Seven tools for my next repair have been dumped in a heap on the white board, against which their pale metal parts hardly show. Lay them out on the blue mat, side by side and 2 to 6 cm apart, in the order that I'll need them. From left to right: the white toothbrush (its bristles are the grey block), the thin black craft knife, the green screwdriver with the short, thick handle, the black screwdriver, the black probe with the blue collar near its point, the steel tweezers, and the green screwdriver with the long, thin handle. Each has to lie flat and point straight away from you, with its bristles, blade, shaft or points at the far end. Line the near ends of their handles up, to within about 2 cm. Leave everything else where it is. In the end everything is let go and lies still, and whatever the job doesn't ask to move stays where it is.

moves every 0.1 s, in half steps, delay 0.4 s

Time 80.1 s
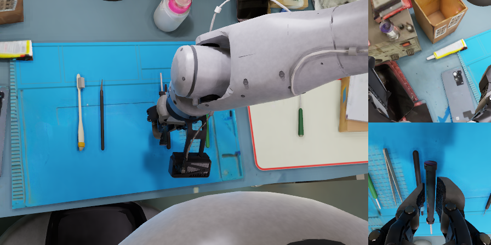C568 R558703286501599483400500497014e600573293 L462659307519558579597500476121e473647186

R492514497
R496514498
R498514498
R498514500
R498516500
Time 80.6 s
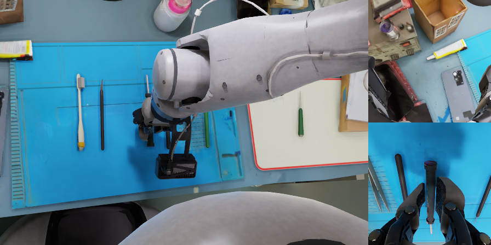C568 R554706285501598482400500495014e595577293 L462659307519558579597500476121e473647186

R498512498
R498506498500500500514e490500497
R496504500500500502511e490498497
R498502502502500500507
hold
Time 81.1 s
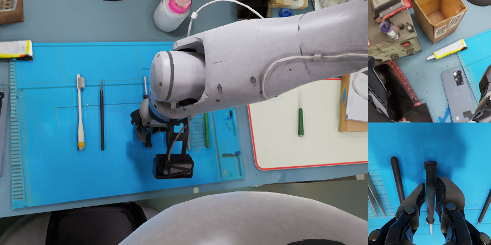C568 R554710285501598482400500495014e595580293 L462659307519558579597500476121e473647186

hold
hold
hold
hold
hold
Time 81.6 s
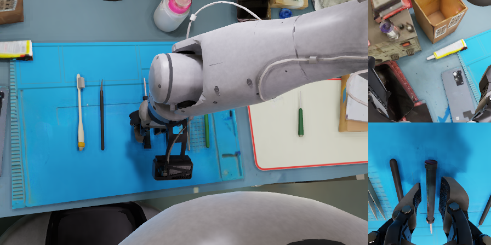C568 R553710285501598483400501495024e593579292 L462659307519558579597500476121e473647186

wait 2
R500476500
R500454500
R528452506
R553460510500502500500
R561468510
R565484511500504500500
R574496509
R582500510498506498500
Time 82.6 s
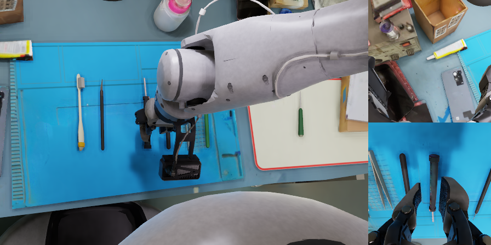C568 R556703285501598483400500494024e597573292 L462659307519558579597500476121e473647186

R580500510500506498500
R578500510
R578500508500504500500
R580500508
R580502508498506498500
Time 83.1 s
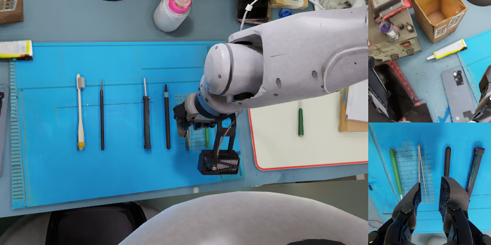C568 R573700287500598483400500497024e608567292 L462659307519558579597500476121e473647186

R580502508498506498500
R578500508e551494490
R580500508500504500500e553494488
R576502507500506500500
R580502508500506498500
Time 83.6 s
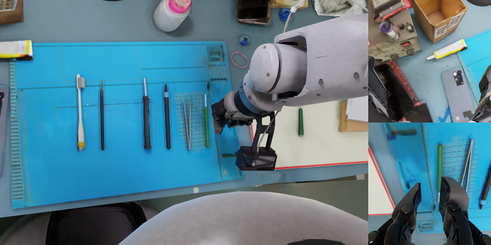C568 R591700289500598483400500499024e618564290 L462659307519558579597500476121e473647186

R578500508
R580500510500504498500
R580500510500506498500
R580502510
R578502508
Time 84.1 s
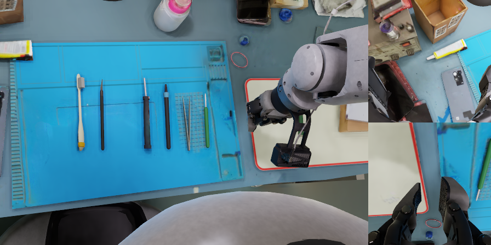C568 R610700291499598483400499501024e629562288 L462659307519558579597500476121e473647186

R548500505
R544500505500504500500
R546500505
R554502504
R542500503500504498500
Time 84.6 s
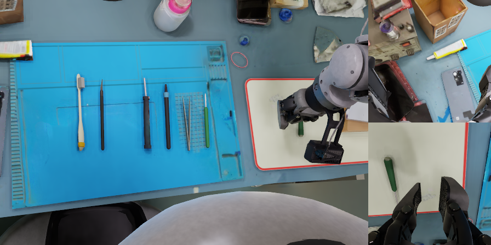C568 R628701293499598483400500503024e636562285 L462659307519558579597500476121e473647186

R534500502
R524500502
R522502502
R520500501
R518500499
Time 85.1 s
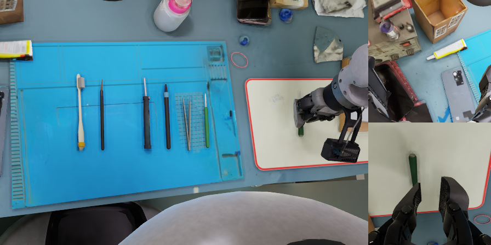C568 R637701294499599483400500505024e640562283 L462659307519558579597500476121e473647186

R516502499
R518502501
R518500499
R514502497
R508502497
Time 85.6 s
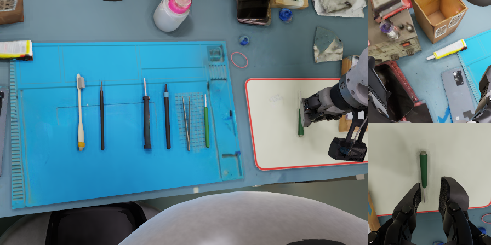C568 R641701295499599483400500505024e641562283 L462659307519558579597500476121e473647186

R506500498
R504502496
R504502496
R504502496e510502497
R504500498
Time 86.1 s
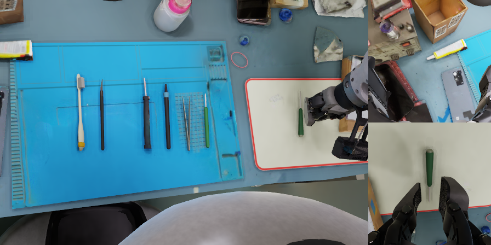C568 R643701295499599483400500505024e642562282 L462659307519558579597500476121e473647186

hold
hold
hold
hold
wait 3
R500518500500502500500
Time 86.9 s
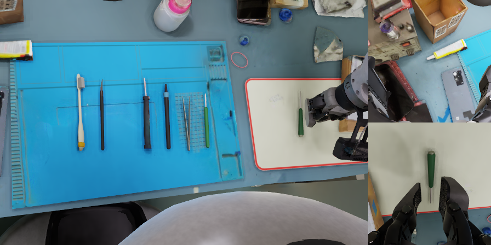C568 R644701295499599483400500506024e643563282 L462659307519558579597500476121e473647186

R500538500
R498544494
R499542492
R500532494
R500524494
R498514496498500500495
R498506496498500500495
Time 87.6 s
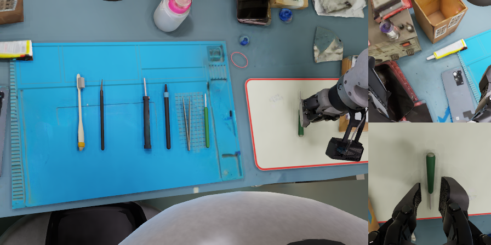C568 R644707296499599483400500506024e643568284 L462659307519558579597500476121e473647186

R500502498500500500490
R500502498500500500490
R500502496500500500492
R500502496500500500494
R500502496498500500495
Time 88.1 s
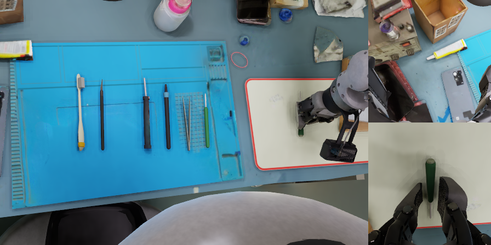C568 R644710295499598483400500506019e643571285 L462659307519558579597500476121e473647186

R500502496498500500495
R500502498500500500495
R500500498500500500495
R500486498500500500505
R500474500
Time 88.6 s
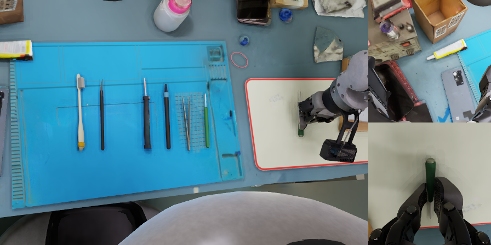C568 R644710295499598483400500506009e643571285 L462659307519558579597500476121e473647186

R502454504
R502440504
R502448506
R502462506
R502480504
R502492504
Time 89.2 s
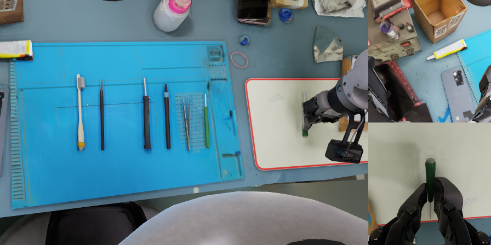C568 R643705294499598482400500506009e643567283 L462659307519558579597500476121e473647186

R502496502
R502496502
R502498502
hold
hold
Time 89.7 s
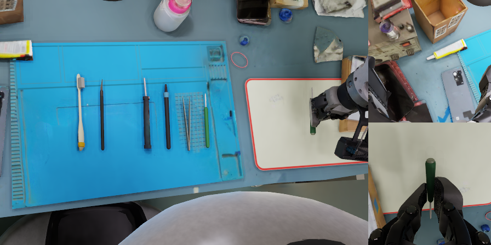C568 R643698295499598482400500506009e643561281 L462659307519558579597500476121e473647186

hold
R478498498
R452500497
R428500495500496502500
R422502492
R423504488
R423504488500496502500
R423502488
R423502488498496502500
R423504488498494502500
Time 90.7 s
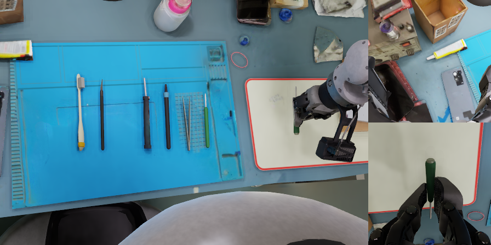C568 R631698294500599483400501506009e638560283 L462659307519558579597500476121e473647186

R423504488
R423504486
R423502488500496502500
R421502488500494502500
R423504486
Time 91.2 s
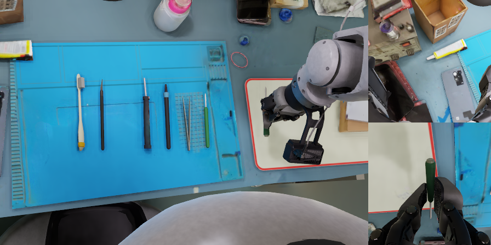C568 R613698292500598483400501504009e631561286 L462659307519558579597500476121e473647186

R423504486
R422504490500496502500
R422502490
R423502488500494502500
R421504488
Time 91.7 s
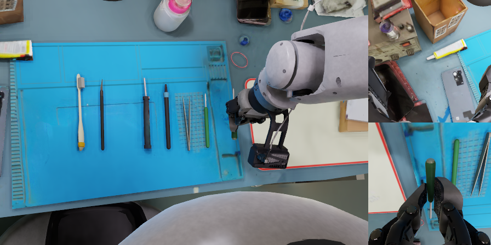C568 R594699290500599483400501502009e622563289 L462659307519558579597500476121e473647186

R422504490e465526510
R422504490498496500500e465526508
R421502488
R421502488500496502500
R423506488
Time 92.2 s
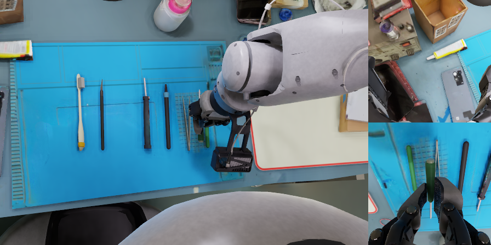C568 R576699288500599483400500499009e612567292 L462659307519558579597500476121e473647186

R423508488500496502500
R425508487
R453504491
R463516491
R464526493500498500500e460522495
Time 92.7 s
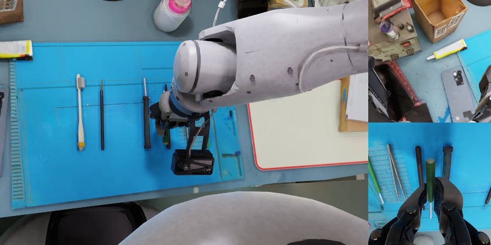C568 R558700287501599483400501497009e602572293 L462659307519558579597500476121e473647186

R463526489e458524493
R472522494
R478518494
R484514493498498500500
R492514493
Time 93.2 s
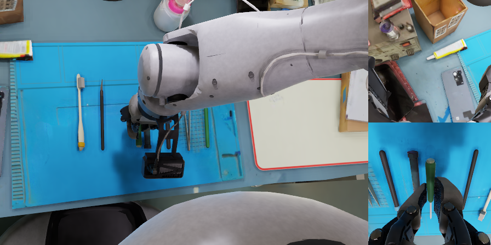C568 R546703285501599483400500496009e593577292 L462659307519558579597500476121e473647186

R498516498
R500516496
R498514496
R498514496
R498514498
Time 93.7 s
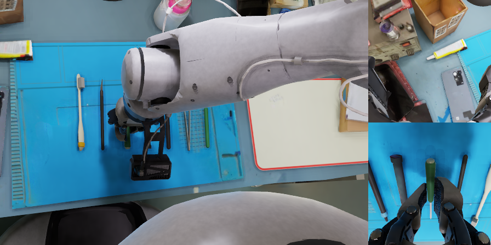C568 R542707285501599483400500494009e589581291 L462659307519558579597500476121e473647186

R498510498
R498506498500500502514
R498502496500500502511
R500502496500500500507
hold
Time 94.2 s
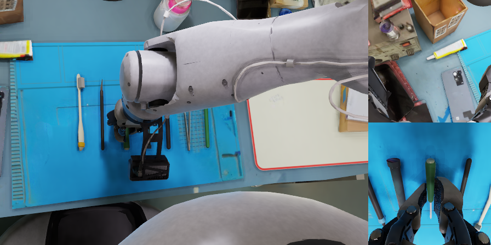C568 R543710285502598483400501494009e588583291 L462659307519558579597500476121e473647186

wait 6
R500478500
R500454500
R503420512492500501540
R508398523486500501540
R515394547488502499540
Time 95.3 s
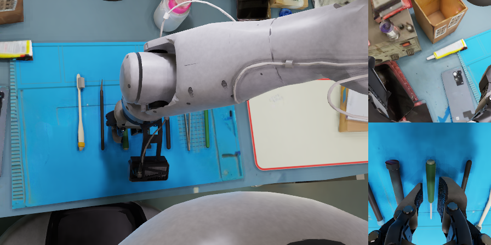C568 R543709284501598482400500494019e589581291 L462659307519558579597500476121e473647186

R522398556488502499540
R526402564488502501540
R527404566488502501540
R522428554492502499528
R515450541496502500514
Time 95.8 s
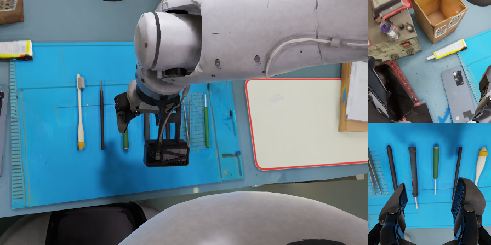C568 R545689287502596471400500494070e594569290 L462659307519558579597500476121e473647186

R509476521
R503492512
R502498502
hold
hold
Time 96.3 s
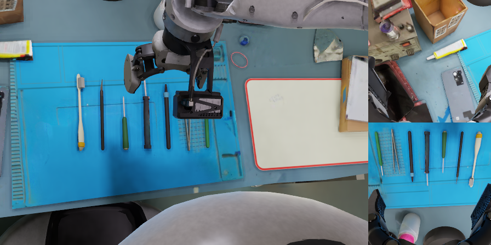C568 R550671298502592462400500494120e598561288 L462659307519558579597500476121e473647186

hold
hold
hold
hold
hold
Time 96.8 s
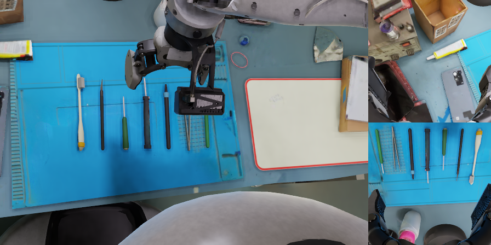C568 R550671299502593462400500495120e598560288 L462659307519558579597500476121e473647186

hold
hold
hold
hold
hold
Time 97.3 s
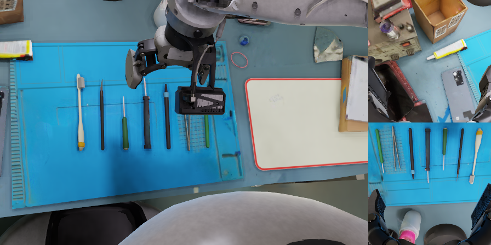C568 R550671299502593462400500495120e598560288 L462659307519558579597500476121e473647186

hold
hold
hold
hold
hold
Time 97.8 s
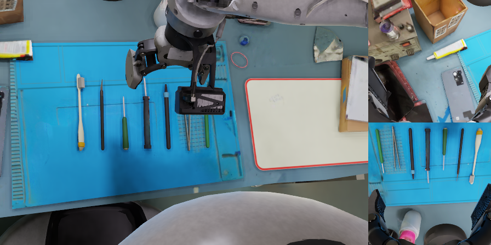C568 R550671299502593462400500495120e598560288 L462659307519558579597500476121e473647186

done
